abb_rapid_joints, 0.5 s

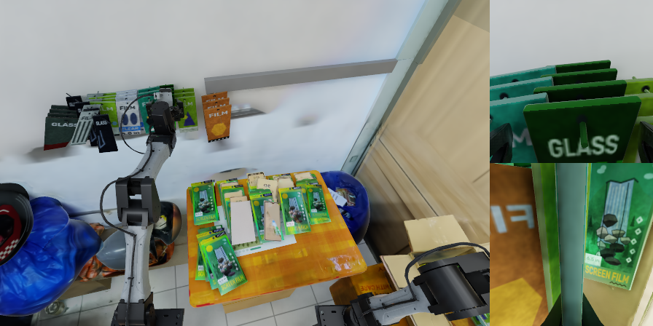R joints -81 96 34 16 3 -89, 48 -688 25, 5 -69 -72, 10 -71 69, 8. L joints -2 143 129 13 -15 5, 721 328 277, 97 22 -2, 22 -97 -9, 88. Camera -84 39 869, 63 -3 -77, -2 -100 2
T_ROB_R: MoveAbsJ [-81.2,95.6,33.5,16.1,3.2,-89.2], vmax, fine, tool0;
T_ROB_R: g_MoveTo 8.0;
T_ROB_L: MoveAbsJ [-2.0,143.0,129.3,12.7,-14.7,5.0], vmax, fine, tool0;
T_ROB_L: g_MoveTo 87.9;

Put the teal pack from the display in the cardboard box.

T_ROB_R: MoveAbsJ [-81.3,95.6,33.5,16.1,3.2,-89.1], vmax, fine, tool0;
T_ROB_R: g_MoveTo 34.4;
T_ROB_L: MoveAbsJ [-2.0,143.4,129.7,12.7,-14.6,5.0], vmax, fine, tool0;
T_ROB_L: g_MoveTo 82.6;
